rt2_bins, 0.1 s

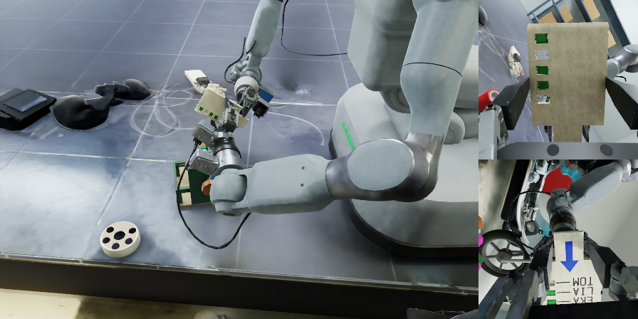R 349 -7 267, 12 99 7, -50 -1 87, 40. L 407 -8 299, 11 -99 7, -50 1 87, 79. Camera 368 863 873, -1 -76 -65, -100 2 0

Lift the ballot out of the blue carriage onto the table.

0 128 123 128 128 128 128 154 128 128 128 128 128 128 160
